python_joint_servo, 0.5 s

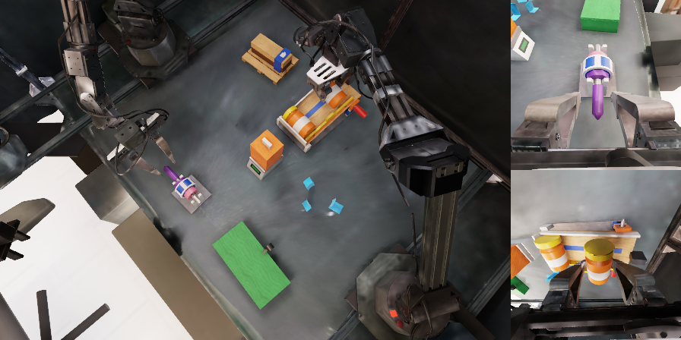R joints -27 44 -41 1 92 -24, 237 1 96, -6 -11 -99, 100 -7 -5, 47. L joints -51 4 45 82 40 -122, -201 133 83, 6 -77 -63, -100 -6 -1, 36. Camera -187 -190 793, 19 22 -96, 74 -67 -1
right.servo_j([-0.471, 0.774, -0.710, 0.009, 1.608, -0.410])
right.gripper.move(0.047)
left.servo_j([-0.892, 0.074, 0.784, 1.427, 0.696, -2.124])
left.gripper.move(0.036)

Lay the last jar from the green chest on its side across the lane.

right.servo_j([-0.471, 0.780, -0.694, 0.008, 1.597, -0.438])
right.gripper.move(0.003)
